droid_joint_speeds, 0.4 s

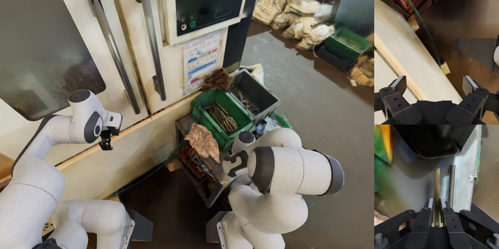R joints -63 0 55 -167 -23 169 21, 338 -338 51, 3 -8 -100, -79 -62 2, 9. L joints -1 -41 1 -154 0 113 45, 331 304 314, 2 -1 -100, -100 0 -2, 85. Camera -84 -48 1138, 53 0 -85, 2 -100 1

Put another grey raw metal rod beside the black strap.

[0.34, 0.16, -0.47, 0.10, -0.66, 0.01, 0.56, 1.00, 0.00, 0.00, 0.00, 0.00, 0.00, 0.00, 0.00, 0.00]
